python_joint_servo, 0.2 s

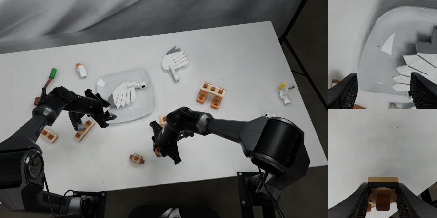R joints 51 105 -60 30 44 95, 160 26 67, -16 36 -92, -90 -44 -2, 31. L joints 6 99 -57 -35 49 -92, 326 197 92, 16 -44 -88, 92 40 -3, 56. Camera -20 -13 840, 40 1 -92, -11 -99 -6
right.servo_j([0.896, 1.828, -1.042, 0.530, 0.767, 1.657])
right.gripper.move(0.031)
left.servo_j([0.100, 1.734, -0.987, -0.614, 0.848, -1.612])
left.gripper.move(0.056)

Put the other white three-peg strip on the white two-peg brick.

right.servo_j([0.942, 1.909, -1.030, 0.566, 0.698, 1.623])
right.gripper.move(0.000)
left.servo_j([0.215, 1.702, -0.929, -0.638, 0.826, -1.546])
